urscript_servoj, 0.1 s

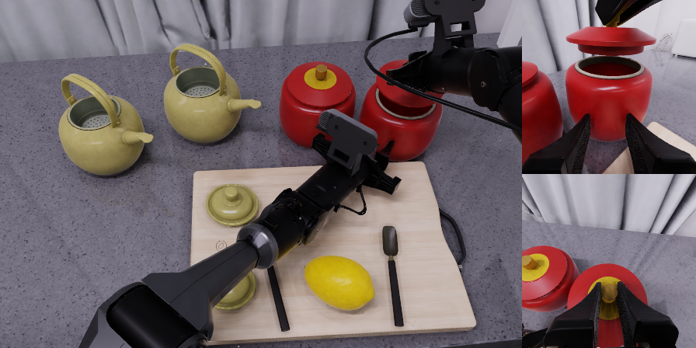R joints 4 107 -99 1 36 -2, 544 -246 162, 77 8 -64, 11 -99 0, 18. L joints -44 141 -112 2 -15 -2, 498 -197 56, 70 -69 -19, -70 -72 0, 39. Camera 15 32 641, 59 -5 -80, -9 -100 0
servoj([0.0755, 1.8617, -1.7348, 0.0137, 0.6204, -0.0373]) # right
rq_move(209) # right
servoj([-0.7755, 2.4616, -1.9491, 0.0425, -0.2632, -0.0387]) # left
rq_move(156) # left

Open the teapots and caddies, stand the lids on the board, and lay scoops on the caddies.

servoj([0.0734, 1.8556, -1.7482, 0.0132, 0.6232, -0.0361]) # right
rq_move(230) # right
rq_move(153) # left
